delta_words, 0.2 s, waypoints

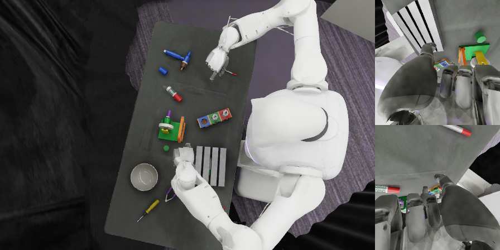R 148 1313 534, -5 97 -22, 81 17 55, 35, tips -52 -67 199, -50 -111 197, -28 -72 101, -7 -73 95, 13 -82 86. L 3 1233 105, -1 100 -1, -35 0 94, 68, tips -56 53 199, -54 133 198, -26 75 101, -7 77 96, 12 80 85. Camera 1402, 0 98 21, 100 0 0

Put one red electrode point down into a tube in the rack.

R right 17 down 9 away 20 tipaway 4 ccw 11 open 3t500500500i500500500 L up 1 tipaway 0 open 3t500500500i500499500
